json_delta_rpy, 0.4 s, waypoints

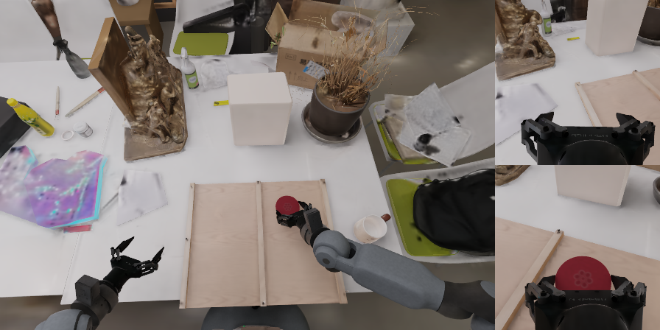R 463 -115 64, 66 28 -70, 38 -92 0, 90. L 299 334 200, 78 -24 -58, -28 -96 1, 102. Camera 151 16 1000, 46 2 -89, 2 -100 -2

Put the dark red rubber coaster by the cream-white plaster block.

{"right": {"position": {"x": 144.3, "y": 74.4, "z": -5.4}, "rotation": {"roll": 0.0, "pitch": -0.3, "yaw": -0.2}, "grip": 0.80}}
